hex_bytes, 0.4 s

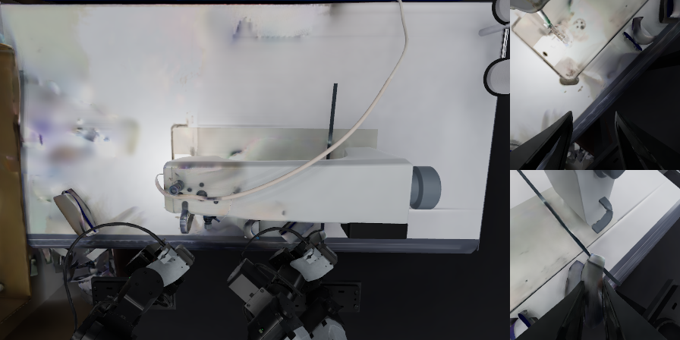R 108 776 -318, 48 78 39, 73 -11 -68, 24. L -196 744 -325, 26 93 25, 69 0 -72, 55. Camera 857, -2 98 -19, 100 2 0

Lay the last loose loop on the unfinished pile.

74875D8577D97FF7F9CBA7F57F58038097FE7F16D8
